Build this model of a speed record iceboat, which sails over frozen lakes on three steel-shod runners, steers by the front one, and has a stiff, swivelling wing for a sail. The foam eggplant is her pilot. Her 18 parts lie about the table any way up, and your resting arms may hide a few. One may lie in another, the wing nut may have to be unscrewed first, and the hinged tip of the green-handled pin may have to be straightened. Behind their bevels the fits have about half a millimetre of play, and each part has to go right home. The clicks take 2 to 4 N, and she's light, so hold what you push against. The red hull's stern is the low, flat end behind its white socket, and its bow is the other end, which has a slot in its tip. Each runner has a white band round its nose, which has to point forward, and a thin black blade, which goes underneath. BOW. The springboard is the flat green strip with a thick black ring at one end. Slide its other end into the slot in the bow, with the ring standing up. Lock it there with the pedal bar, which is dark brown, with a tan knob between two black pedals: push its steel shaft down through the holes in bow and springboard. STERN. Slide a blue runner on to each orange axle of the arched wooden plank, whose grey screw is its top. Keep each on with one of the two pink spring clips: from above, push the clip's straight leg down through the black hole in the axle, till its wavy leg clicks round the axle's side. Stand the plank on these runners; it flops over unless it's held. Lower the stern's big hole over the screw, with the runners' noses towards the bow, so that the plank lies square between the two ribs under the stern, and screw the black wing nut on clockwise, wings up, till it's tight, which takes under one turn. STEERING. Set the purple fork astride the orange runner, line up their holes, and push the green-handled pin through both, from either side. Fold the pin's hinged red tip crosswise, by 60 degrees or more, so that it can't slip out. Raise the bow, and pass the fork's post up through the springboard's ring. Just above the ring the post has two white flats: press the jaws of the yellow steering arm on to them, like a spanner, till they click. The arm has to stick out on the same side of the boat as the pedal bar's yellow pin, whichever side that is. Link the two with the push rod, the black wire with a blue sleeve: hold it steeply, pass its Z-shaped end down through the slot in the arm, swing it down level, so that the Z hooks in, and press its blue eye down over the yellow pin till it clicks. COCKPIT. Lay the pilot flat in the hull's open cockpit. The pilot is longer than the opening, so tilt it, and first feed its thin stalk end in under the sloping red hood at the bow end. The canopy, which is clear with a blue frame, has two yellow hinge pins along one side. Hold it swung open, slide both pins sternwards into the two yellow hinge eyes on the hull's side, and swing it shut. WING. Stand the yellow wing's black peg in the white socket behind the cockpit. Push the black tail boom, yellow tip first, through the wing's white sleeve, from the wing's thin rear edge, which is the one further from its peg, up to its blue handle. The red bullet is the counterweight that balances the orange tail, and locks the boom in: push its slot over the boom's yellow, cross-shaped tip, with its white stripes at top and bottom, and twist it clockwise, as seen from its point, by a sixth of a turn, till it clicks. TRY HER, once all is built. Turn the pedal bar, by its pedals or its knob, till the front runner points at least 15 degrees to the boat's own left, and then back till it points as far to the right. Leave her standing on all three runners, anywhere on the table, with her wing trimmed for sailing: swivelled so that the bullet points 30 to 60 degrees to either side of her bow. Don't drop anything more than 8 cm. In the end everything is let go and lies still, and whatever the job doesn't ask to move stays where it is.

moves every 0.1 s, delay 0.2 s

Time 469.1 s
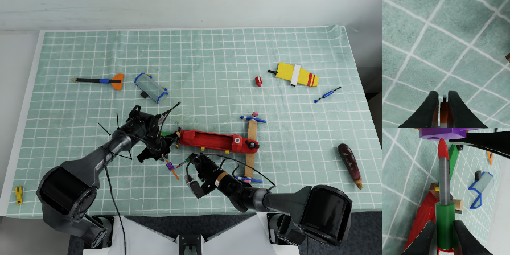C569 R499709303438548562469412537012 L477715303518597482583495555006

R495500492
R494499494
R494499496
R493499496
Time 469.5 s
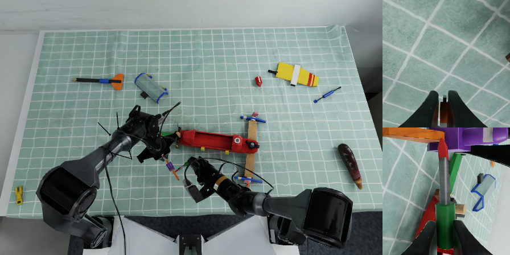C569 R498710301438549562468413538012 L477715303518597482583495555006

R492499496
R492499497
R495499499
R497499500
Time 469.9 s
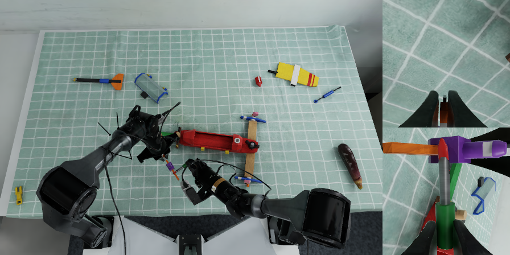C569 R496710299438550561468413538012 L477715303518597482583495555006

R498499500
R498498500
R498498501
R498498501
